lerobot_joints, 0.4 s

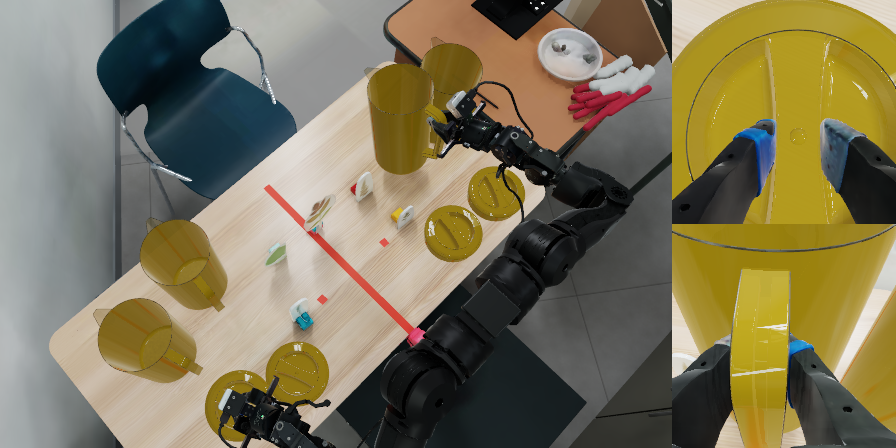R joints -21 66 16 101 66 3 -20, 359 -322 300, 90 10 -42, 12 -99 2, 6. L joints 37 -53 -12 90 -63 12 18, 235 393 117, 64 23 -74, 35 -94 1, 20. Camera 24 312 1415, 26 -26 -93, -71 -71 0
{"right_j1.pos": -21.5, "right_j2.pos": 66.4, "right_j3.pos": 16.2, "right_j4.pos": 101.3, "right_j5.pos": 66.4, "right_j6.pos": 2.8, "right_j7.pos": -20.4, "right_grip.pos": 7, "left_j1.pos": 36.8, "left_j2.pos": -53.1, "left_j3.pos": -11.7, "left_j4.pos": 90.4, "left_j5.pos": -63.0, "left_j6.pos": 12.2, "left_j7.pos": 18.2, "left_grip.pos": 22}

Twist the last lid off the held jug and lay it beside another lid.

{"right_j1.pos": -2.6, "right_j2.pos": 60.9, "right_j3.pos": -5.6, "right_j4.pos": 91.5, "right_j5.pos": 59.3, "right_j6.pos": -1.0, "right_j7.pos": -15.0, "right_grip.pos": 0, "left_j1.pos": 32.5, "left_j2.pos": -50.0, "left_j3.pos": -6.9, "left_j4.pos": 77.7, "left_j5.pos": -61.2, "left_j6.pos": 5.1, "left_j7.pos": 11.8, "left_grip.pos": 0}
